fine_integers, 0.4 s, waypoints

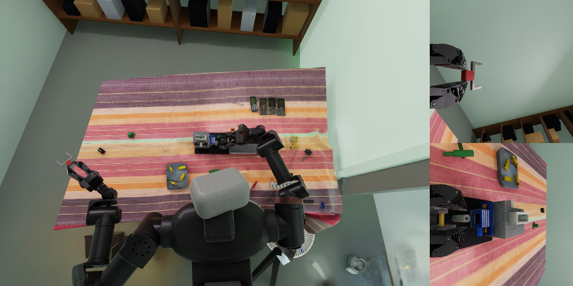R 447 -39 94, 6 84 -53, 100 -7 0, 29. L 297 693 309, 61 79 1, 76 -59 -29, 20. Camera 66 0 1286, 30 0 -96, -5 -100 -2
44701,-3920,9444,-16758,-15588,-9209,2922,29736,69336,30869,-16958,-5431,-14798,1975

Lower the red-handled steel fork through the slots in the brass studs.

44715,-3919,9451,-16759,-15588,-9199,2827,39167,62611,42133,-15325,82,-16633,0
